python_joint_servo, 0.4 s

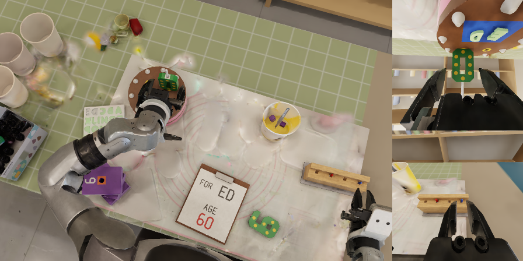R joints 20 -48 -25 -20 54 27 10, 267 -304 79, 91 8 -41, 8 -100 -1, 17. L joints -45 64 -31 -19 76 -33 -62, 362 171 103, 81 9 -57, -10 99 1, 62. Camera 78 9 924, 24 8 -97, 31 -95 0
right.servo_j([0.357, -0.839, -0.444, -0.343, 0.949, 0.476, 0.170])
right.gripper.move(0.017)
left.servo_j([-0.778, 1.109, -0.543, -0.331, 1.327, -0.571, -1.079])
left.gripper.move(0.062)

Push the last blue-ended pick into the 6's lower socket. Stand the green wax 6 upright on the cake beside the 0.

right.gripper.move(0.018)
left.servo_j([-0.970, 1.121, -0.499, -0.558, 0.805, -0.435, -1.580])
